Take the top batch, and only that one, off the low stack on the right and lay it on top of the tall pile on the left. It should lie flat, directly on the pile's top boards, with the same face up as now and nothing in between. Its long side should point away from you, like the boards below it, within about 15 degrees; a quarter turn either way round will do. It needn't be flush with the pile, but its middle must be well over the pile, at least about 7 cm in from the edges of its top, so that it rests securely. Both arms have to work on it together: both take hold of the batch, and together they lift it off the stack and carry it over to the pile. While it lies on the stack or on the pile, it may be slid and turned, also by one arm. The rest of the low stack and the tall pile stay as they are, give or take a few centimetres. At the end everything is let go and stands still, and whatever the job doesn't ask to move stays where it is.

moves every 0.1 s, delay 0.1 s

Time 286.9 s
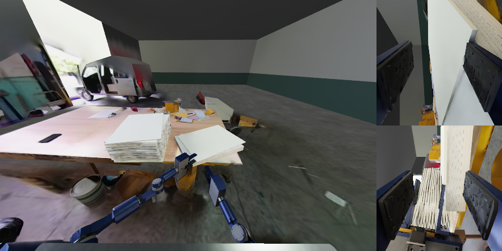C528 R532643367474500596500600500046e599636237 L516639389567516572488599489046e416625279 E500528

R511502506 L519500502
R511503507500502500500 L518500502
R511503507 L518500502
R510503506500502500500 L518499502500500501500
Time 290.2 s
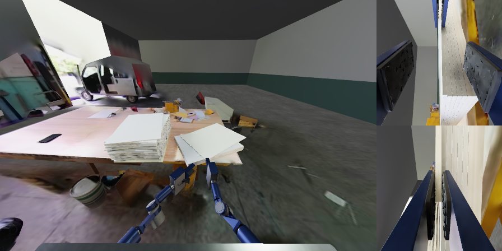C528 R538646392495500600500600500005e582633255 L511646373569500573499600502046e432633251 E500528

R505500483500494500495
R508499477500492500495
R511500470500490500495 L501501500
R514501464500488500495
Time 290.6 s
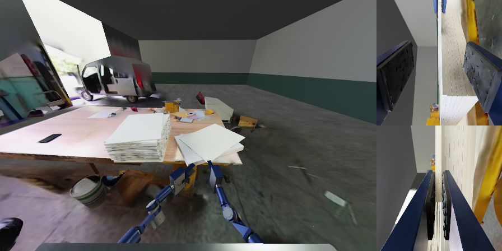C528 R541646384486500599500600500005e593635249 L511646373569500573499600502046e432633251 E500528

R516500464500488500495 L501500500
R517501464500487500495 L502500500
R519501465500487500495 L502501500
R521501466500487500495
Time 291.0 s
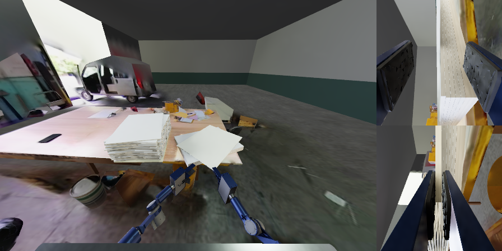C528 R547646369468500595500600500005e619631243 L512646373569500573499600502046e432633251 E500528

R523500468500487500495 L501501500
R524500469500487499495 L502501500
R525500470500487499495 L502500500
R526500470500487500495 L502500500
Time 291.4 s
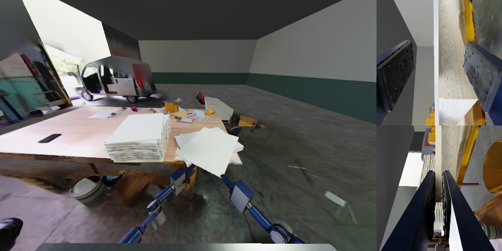C528 R556646355450500587500600500005e644616246 L512647373569500573499600501046e433633251 E500528

R524500475500489500495
R520500480500491499495 L501501499
R514500486500494499495
R509500491500496500495 L501500500
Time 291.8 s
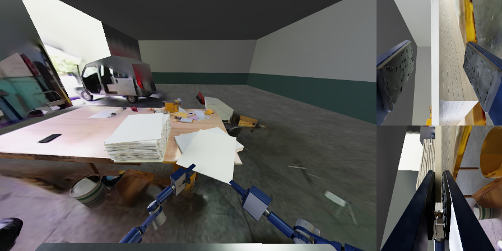C528 R566646346438500579500600500005e657601250 L513647373569500573499600502046e433633251 E500528

R504500496
hold
hold
hold
